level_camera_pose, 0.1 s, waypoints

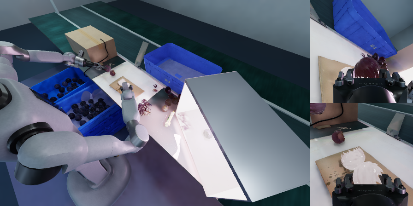R -251 827 788, -22 50 84, 97 0 25, 61. L -397 691 856, 94 34 -1, 27 -77 -58, 54. Camera 872, 1 81 59, 100 -1 0
R437707447478550584597500525061 L401673464594534499527423442054

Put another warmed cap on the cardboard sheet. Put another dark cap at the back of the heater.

R437707447478550584597500525091 L401673464594534499528423442013
